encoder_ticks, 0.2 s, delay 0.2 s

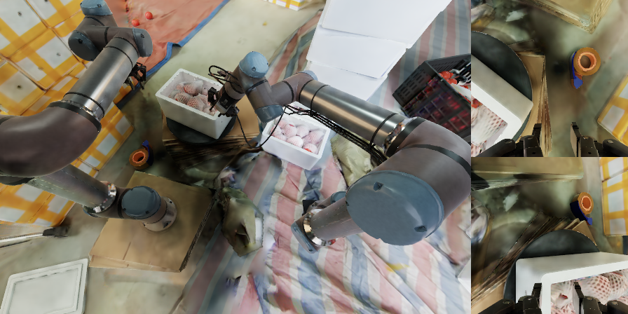R joints 124 -90 108 -134 -75 64, 369 117 428, 21 44 -87, 39 78 49, 37. L joints 87 -90 95 -94 -90 -15, 494 477 430, 0 0 -100, -21 98 0, 37. Camera -181 33 1061, 47 0 -88, 2 -100 1
3457,1025,3272,529,1192,2779,37,3036,1023,3132,973,1026,1880,37

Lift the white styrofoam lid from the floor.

3461,955,3548,21,1307,2885,41,3214,877,3270,980,1023,1589,37
